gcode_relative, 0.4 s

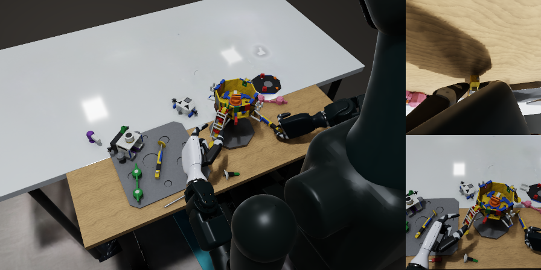R 409 -182 14, 62 24 -75, -31 95 4, 11, tips -32 66 213, -23 95 206, -28 67 143, -46 80 131, -69 89 130. L 400 75 162, 54 -84 10, 84 54 -3, 42, tips 5 61 219, 0 122 214, 16 73 153, 34 84 140, 58 94 142. Camera -140 383 901, 56 -28 -78, -45 -89 0

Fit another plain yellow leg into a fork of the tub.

T1 G91 G1 X-26.7 Y-4.6 Z63.3 A-0.4 B-4.2 C-1.1 S0.0
T2 G91 G1 X13.6 Y20.3 Z47.5 A9.2 B-8.0 C-10.2 S26.3
T2 M100 (thumb) 1.6 7.3 -0.6
T2 M100 (index) 1.1 -4.9 -0.4
